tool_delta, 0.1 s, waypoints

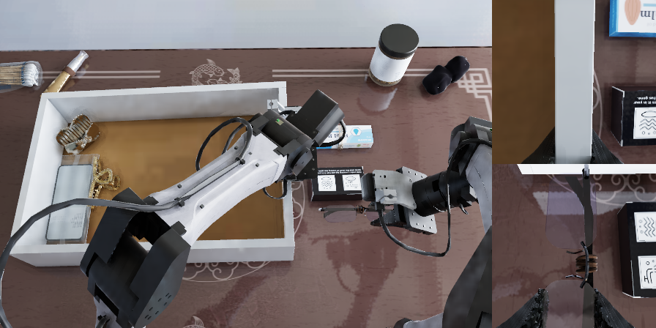R 211 756 253, -57 82 0, 2 1 100, 31. L 56 762 352, 5 94 34, 100 -6 0, 14. Camera 860, -2 91 42, 100 2 0

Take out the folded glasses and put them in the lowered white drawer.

R500500500500499500496 L499489521509503496551
